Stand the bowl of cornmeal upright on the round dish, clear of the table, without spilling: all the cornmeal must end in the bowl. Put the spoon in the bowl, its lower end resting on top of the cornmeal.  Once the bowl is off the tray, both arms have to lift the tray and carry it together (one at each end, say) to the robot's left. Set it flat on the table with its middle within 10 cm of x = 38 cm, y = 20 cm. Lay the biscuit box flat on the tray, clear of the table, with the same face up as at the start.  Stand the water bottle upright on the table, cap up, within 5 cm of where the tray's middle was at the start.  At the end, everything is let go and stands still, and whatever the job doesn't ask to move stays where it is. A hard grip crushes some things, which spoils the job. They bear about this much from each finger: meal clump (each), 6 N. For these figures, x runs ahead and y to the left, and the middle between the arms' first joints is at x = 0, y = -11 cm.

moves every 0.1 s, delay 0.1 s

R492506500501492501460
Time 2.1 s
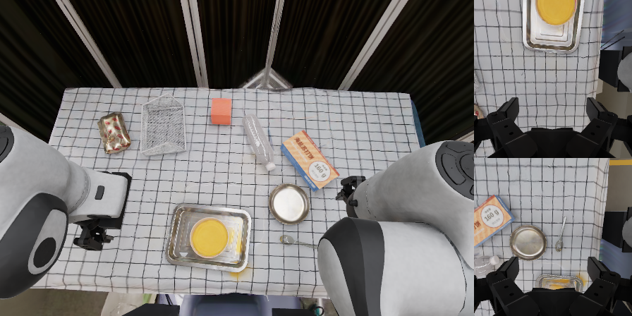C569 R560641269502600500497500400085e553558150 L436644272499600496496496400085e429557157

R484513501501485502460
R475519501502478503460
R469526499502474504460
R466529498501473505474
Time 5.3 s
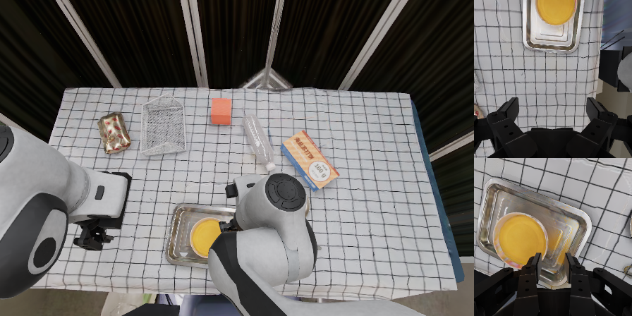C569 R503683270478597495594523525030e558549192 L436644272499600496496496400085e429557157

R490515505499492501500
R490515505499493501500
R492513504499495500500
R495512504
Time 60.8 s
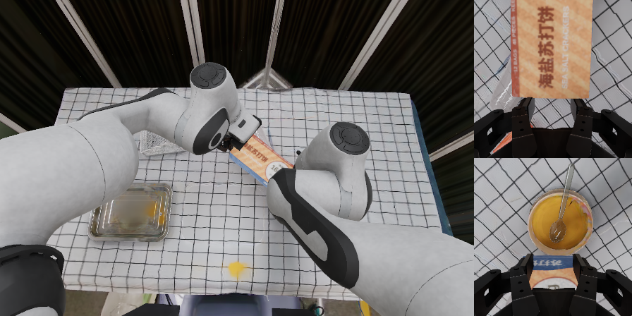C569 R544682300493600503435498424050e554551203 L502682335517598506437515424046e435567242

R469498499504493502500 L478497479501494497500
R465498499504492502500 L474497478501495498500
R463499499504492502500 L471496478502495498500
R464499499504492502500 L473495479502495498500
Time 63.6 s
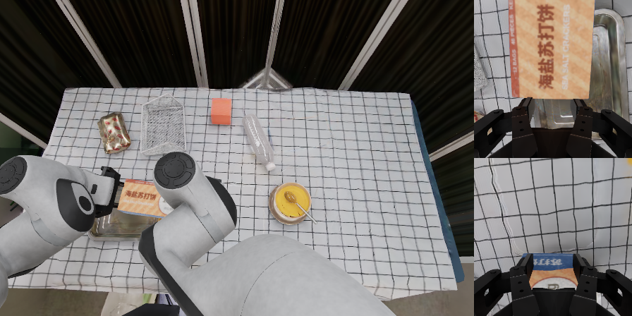C569 R468685286492600502485501401050e537556213 L415689294513598513487515402046e432550205

R446514503499493502500 L463495489503495500500
R445516502499493502500 L462497489503495500500
R448517502499494502500 L466497491503496500500
R451524503499495502500 L469505493503497500500
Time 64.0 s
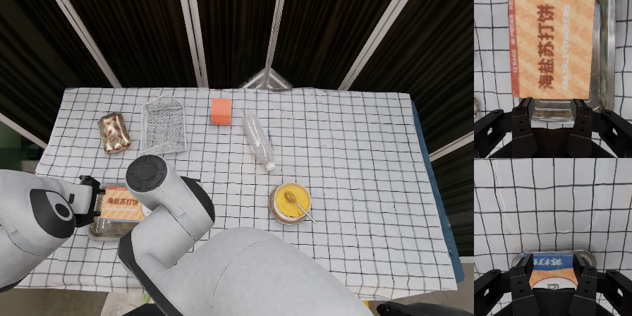C569 R456686285492600502493501400050e533559217 L402690288512598514495514401046e430550204

R456529503498496502500 L474511495503497500500
R465527505498497502500 L484511500503499500500
R473531506498499503500 L491518504
R478531507 L497521508502502499500
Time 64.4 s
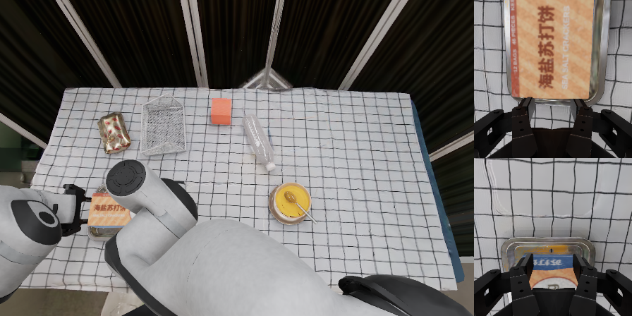C569 R447691284492600501499500400050e528562222 L393693284510598516501516401046e428550204

R480530507500501503500 L499523510502503499500
R481524507501501503500 L500518511501503499500
R483522508501502504500 L500517512501503499500
R484519509501502504500 L500514513501503499500
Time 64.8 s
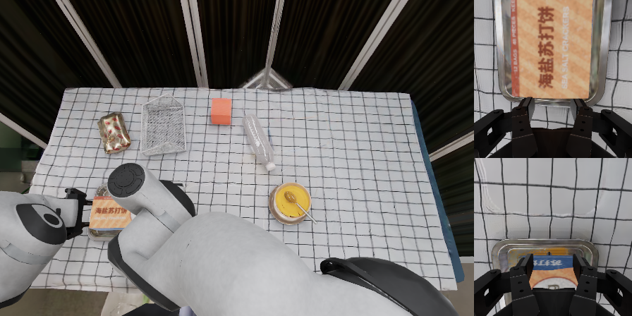C569 R446697283494600499499499400050e525566225 L392698283510598516501516401046e424551209

R485518510501502504500 L500513515502504499500
R486517510501502504500 L501513515502504499500
R486518510501502504500 L500513515502503499500
R487518510501502504500 L500513515502503500500
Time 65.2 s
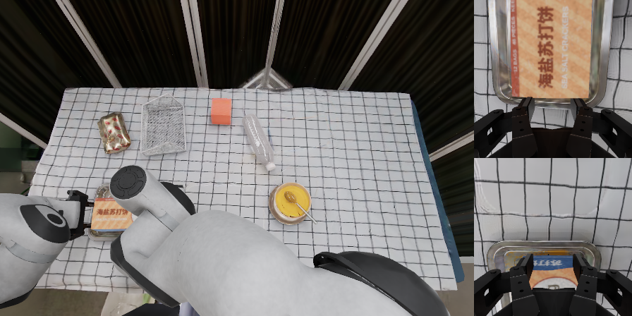C569 R446700283493600499499499400050e524567227 L392701282510598516501516401046e422552211

R488518510501502504500 L500512516502503500500
R488515510501501504500 L501509516502503500500
R489512510501501504500 L501506516502503500500
R489511509501501503500 L502504516502504500500
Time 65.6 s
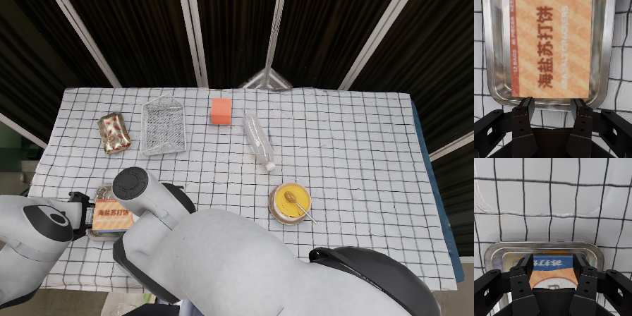C569 R446702283493600499499499400050e523568228 L391704282510598516501516401046e420553214

R489511509501501503500 L502503516502504500500
R489511509501501503500 L502502516502503500500
R489511509501502503500 L502502516502503500500
R490511508501502503500 L502503514501503499500
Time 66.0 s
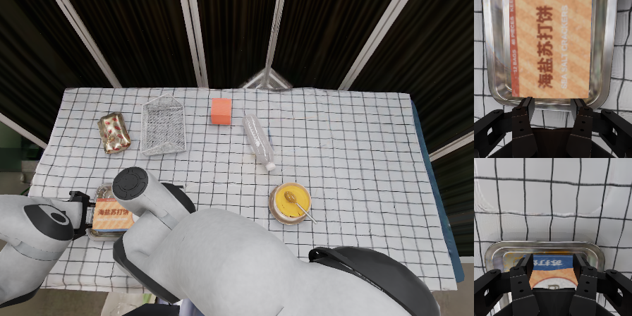C569 R445702283493600499499499400050e523568228 L391704283510598516501516401046e419553214

R490511507501501503500 L503503511
R490510506500501503500 L503503510
R490510506500501503500 L503502509
R491510506500501503500 L503502509
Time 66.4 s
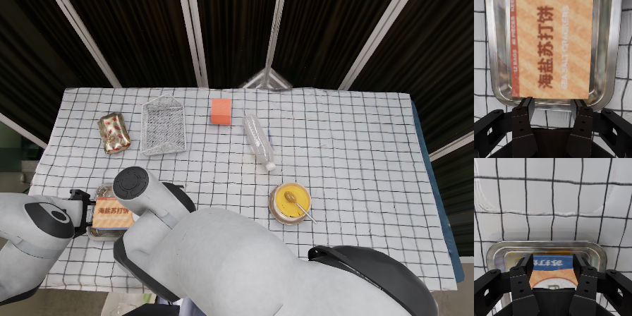C569 R445702284492600500499500400050e523568228 L391704284510598517500517401046e419554215

R491510506500501503500 L503502509
R491510506500501503500 L503502509
R491510506500501503500 L503502509
R491510506500501503500 L503502509
R491510506500501503500 L503502508
R491510506500501503500 L503502508
R491510506500501503500 L503502508
R491510506500501503500 L503502508
R501506503500501503500 L494501505
R512502501500501503500 L486500502
R515500500500501503500 L483499501
R519499499 L481499501
R520485498 L483497503
R521471496 L484495504
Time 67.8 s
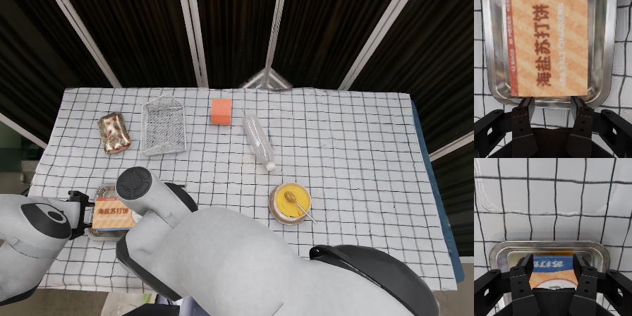C569 R445702285491600501498501400050e524568228 L390704283511598516499516401046e419554215

R527462500500495500500 L484493505
R535457503501490498500 L484491505
R543467508502483497500 L484489506
R550480511503479495500 L484487506
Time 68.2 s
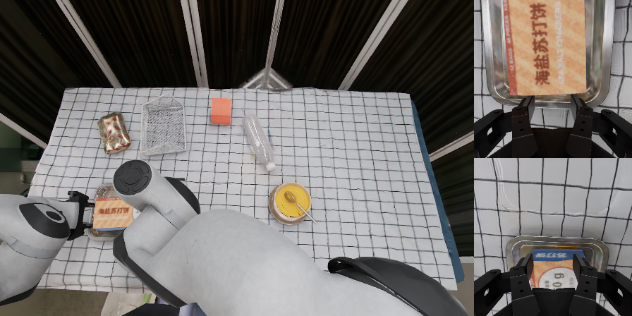C569 R447693288490599504503505400050e527564225 L390705283512598515499516401046e418554215

R554494513503476494500 L483485506
R556503514503474493500 L483483505502501502500
R557506516504473492500 L482481505502501502500
R556505517505473493500 L483480504502501502500
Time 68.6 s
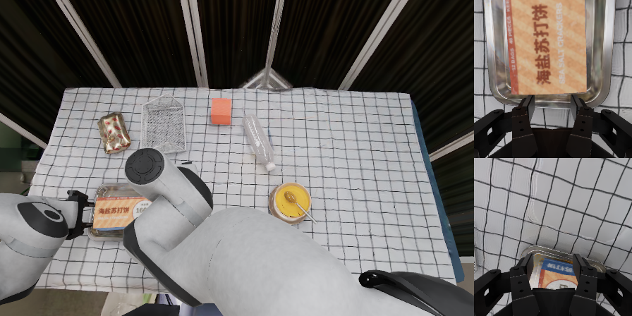C569 R456689294492599508526509404050e532561223 L390704283513598516499516401046e419553214

R555504518506473493500 L482479504
R555502518507473493500 L482479503
R555502518507473493500 L482478502
R555502517506472494500 L483478502
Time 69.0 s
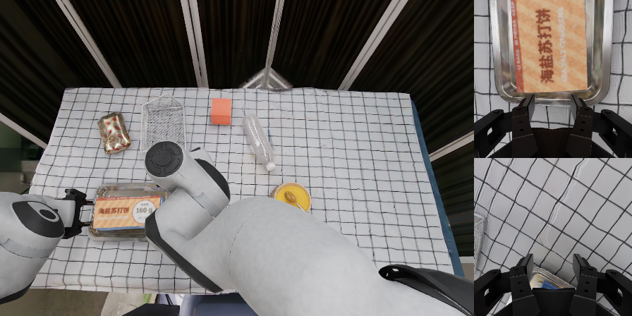C569 R467689302495599513550513414050e535561224 L390701284513598516498517401046e420553212

R555502517506472494500 L484477502501499503500
R555502517506472493500 L484477502501499503500
R555502517507473493500 L485477501501499503500
R553502516506473493500 L485476500
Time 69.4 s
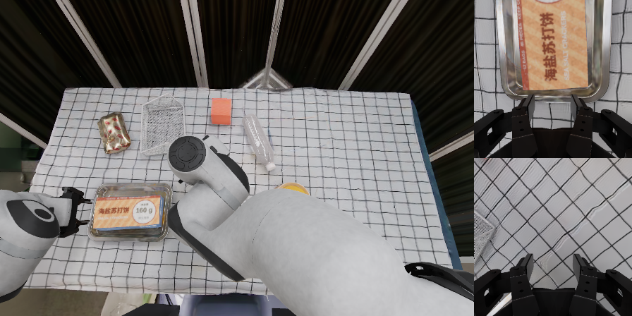C569 R478689310496598519572516432050e538561225 L390697284513598516497517401046e422552209

R553502515506473493500 L486476500
R553502515506473493500 L486476500500498503500
R553502515506473493500 L486476499500498503500
R553502515506473494500 L487477499500498503500
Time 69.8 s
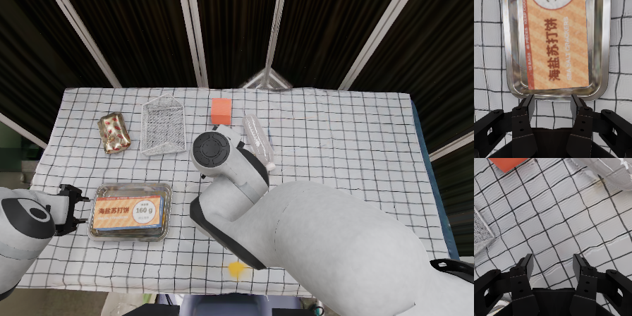C569 R488689318495597526587516454050e542561226 L390694285513598516497517401046e425551206

R552503515506473494500 L487477499
R551504515506472493500 L488477500
R549505514506472493500 L489477500
R547507514506472494500 L489477500
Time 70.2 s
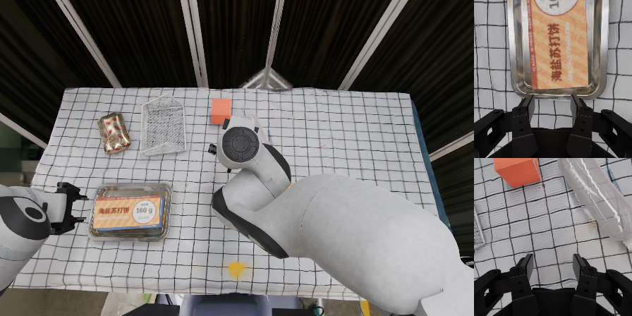C569 R500688326493595532597514480050e547561227 L391690285513598516498516401046e427550204

R545509514505473494500 L490477501
R544511515505473494500 L491477501501499503500
R541512514504474495500 L491478501501499503500
R536513513504477496500 L492479502501499503500
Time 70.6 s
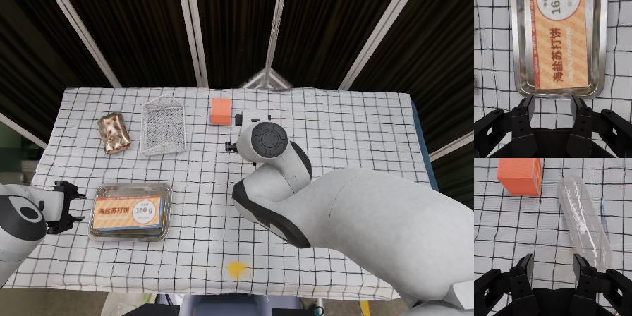C569 R511687333490592537599508507050e552561229 L392687285513598516498517401046e429550201

R531512511503480497500 L492481502501499503500
R522512507502486498500 L491484502501499503500
R518511506501488498500 L491485502500499503500
R516510505501489498500 L491485502500499503500
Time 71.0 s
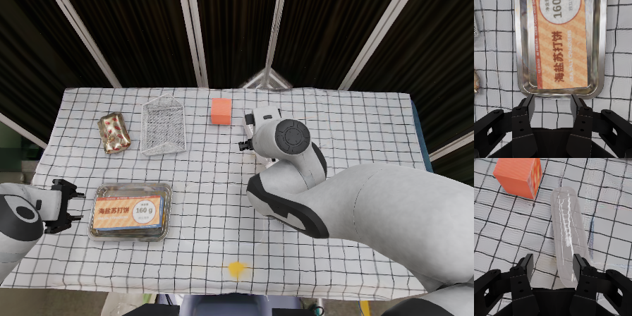C569 R518687337487591539597504524050e558563231 L392684285514598517498517401046e431549199

R516510505501489498500 L491485502500499503500
R517510505501490499500 L491485503501499503500
R517511505501491499500 L491485503501499503500
R517511504501491499500 L491485503501499503500
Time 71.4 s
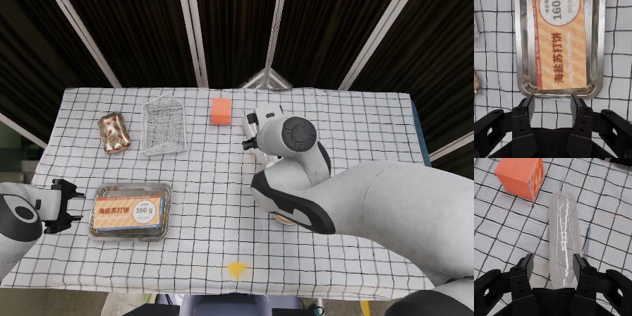C569 R521687339485591539595502532050e561563232 L392683285514598516498516401046e432549198

R516511504500491499500 L491485503501499503500
R514510503500492499500 L491486503501499503500
R512510501500494500500 L491487503501499503500
R510510499499496500500 L491488503501499503500
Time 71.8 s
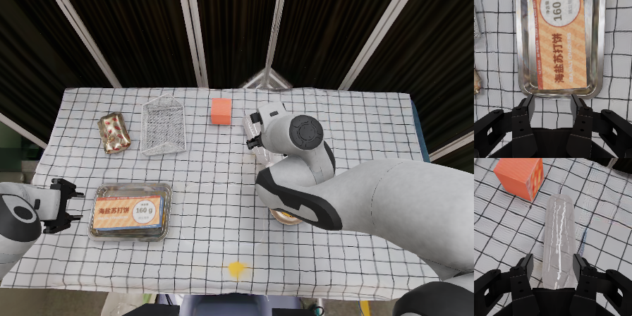C569 R523687340484590540593500537050e564564233 L393683285514598516498517401046e432549197

R509510498499497500500 L491488503501499503500
R508510497499497500500 L492489503501499503500
R508510497499497500500 L493491502
R508510497 L495495501
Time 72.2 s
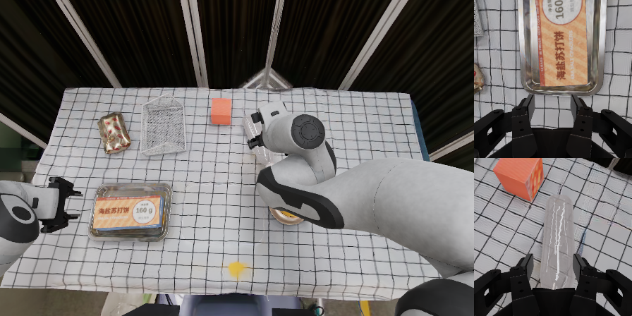C569 R524688341483590540592500539050e565565234 L391680286511598517498517402046e433549196

R506507497 L496499500
R503504498 L498502499
L499503500
R498498499 L500503501
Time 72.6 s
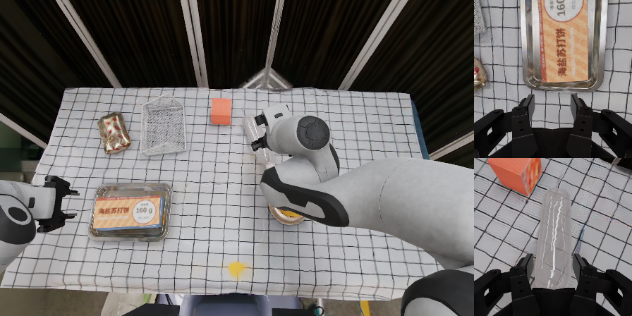C569 R526690340482591539592501540050e567566235 L390679286510598518499518402046e434549195

R498498499 L501502501
R499498499 L501502501
R501498499 L500502501
R501499499 L500502502
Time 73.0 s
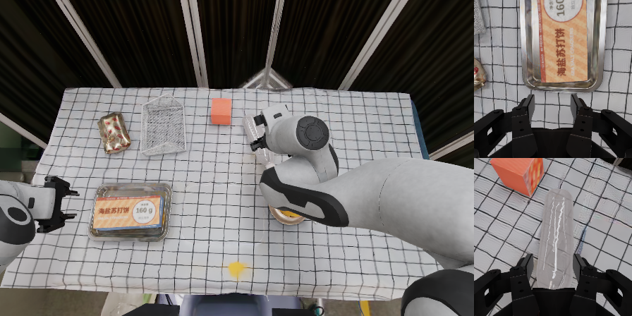C569 R525690340482590539591501541050e567566235 L390679286511598517499518402046e434549195

R501499499 L500502501
R501499499 L500502501
R501499499 L499502501
R501499499 L499502501
R501499499 L499501501
R501499499
R501499499
R501499499
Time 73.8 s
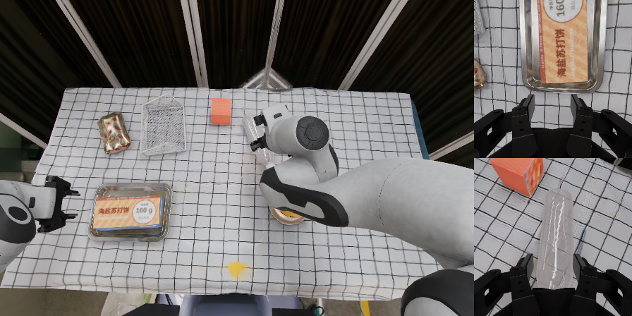C569 R525690340482590539591501541050e567566235 L390680286511598517499517402046e433549195

R501498499
R501504502500502499535
R500511504500504499535
R499517507500505500534
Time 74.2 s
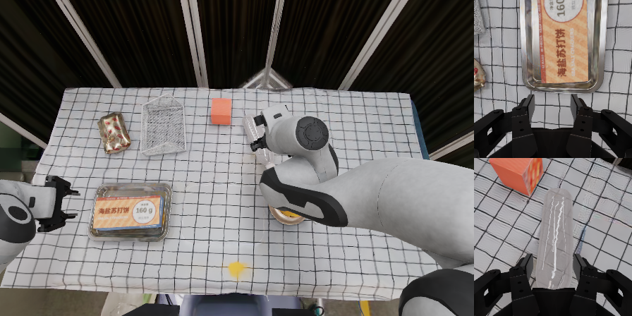C569 R525691340483591539592500540057e566566235 L390680286511598517499517402046e433549196

R496521509500506500522
R494526513500504501511
R492530517
R492532518
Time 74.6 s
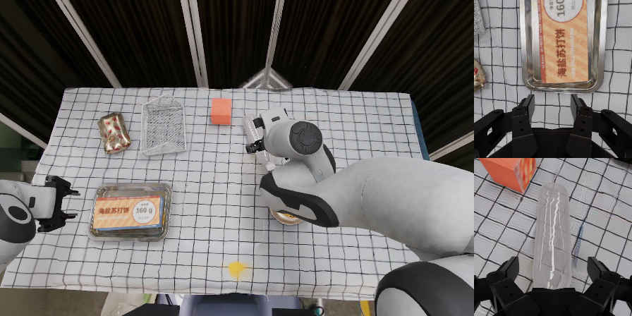C569 R526694341486591540593498536085e562567237 L390680286511598517499517402046e433549196

R492533519
R493531518
R493527516
R494524515
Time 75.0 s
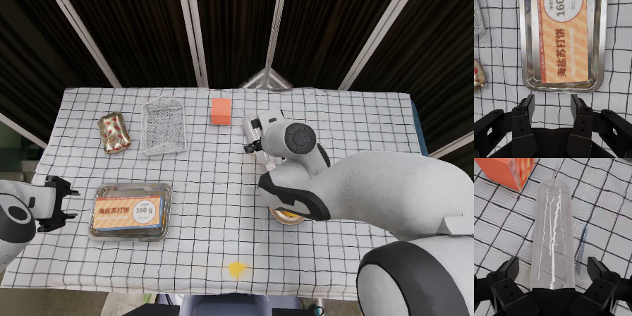C569 R525700343486591540593498536085e560571242 L390680286511598517499517402046e433549196

R494521513
R494520513
R494520512
R494519512
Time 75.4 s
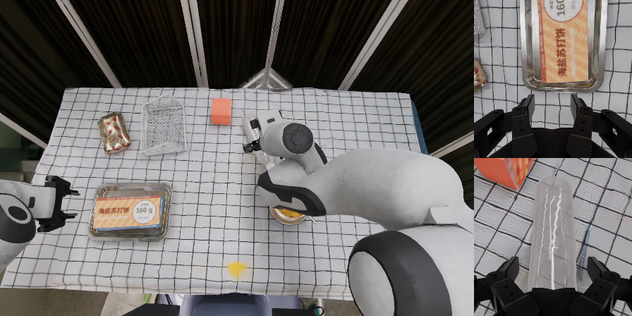C569 R524703345486591540593499536085e559574245 L390680286511598517499518402046e433549196

R495517510
R495514509
R496513508
R496511508
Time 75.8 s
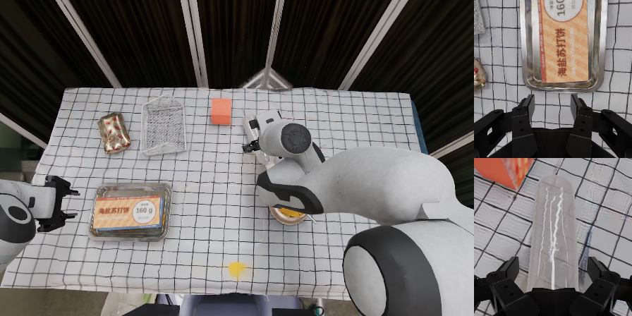C569 R524705345486591540593499536085e559575246 L390680286511598517499518402046e433549196

R497511508
R497511507
R497509506
R498505503
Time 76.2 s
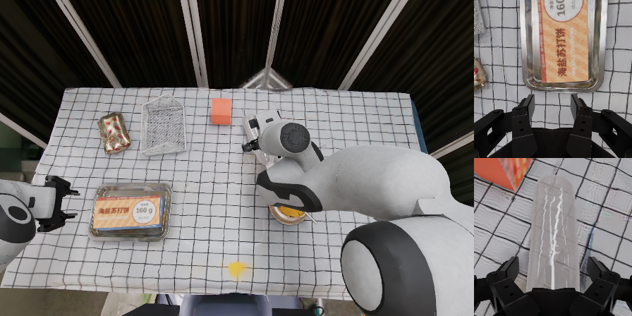C569 R523707347485591540593500536085e559577248 L390680286511598517499518402046e433549196

hold
R500497500
R501496499
R501496498
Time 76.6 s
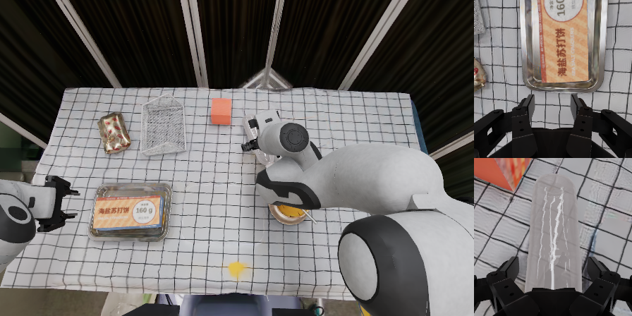C569 R523709348484590540594500535085e559579249 L390680286511598517499518402046e433549196

R501496497
R501497497
R501497497
R501497497
R501497497
R501497497
R501497497499500500460
R501498497499500500460
R501499496499500500460
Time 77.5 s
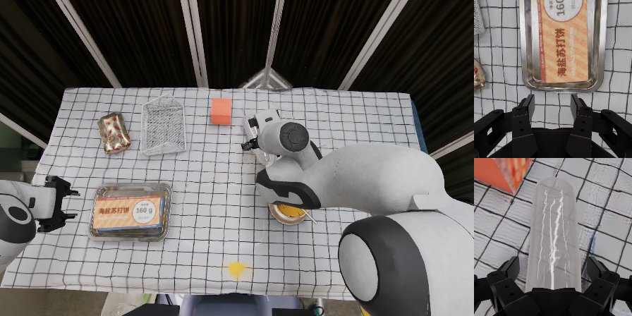C569 R523708348484590540593500536077e559578249 L390680286511598517499517402046e433549196

R502500496499500499460
R501502496499500499460
R501502496499500499460
R501502496499500499460
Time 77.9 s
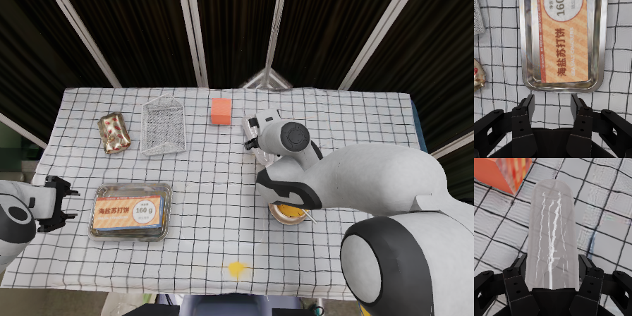C569 R523707348484590540594501535061e560578249 L390680286511598517499517402046e433549196

R501502497
R501502497
R501502498
hold
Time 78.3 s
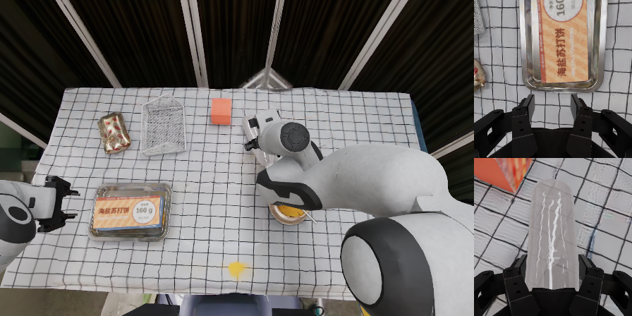C569 R523707348484590540594500535060e560578248 L390680286511598517499517402046e433549196

R499487497497502500490
R497473494495503501490
R493455486491506503490
R489439482490508505490
